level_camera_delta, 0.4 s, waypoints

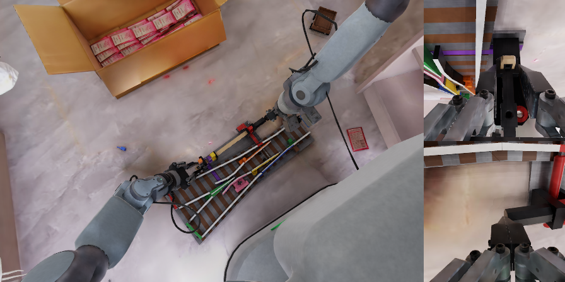R 191 1038 348, -25 97 4, -78 -18 -60, 0. L -44 1037 175, 57 71 41, -59 0 81, 22. Camera 1089, 0 97 25, 100 0 0

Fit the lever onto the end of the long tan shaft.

R500500500500500500500 L500500500500500500512
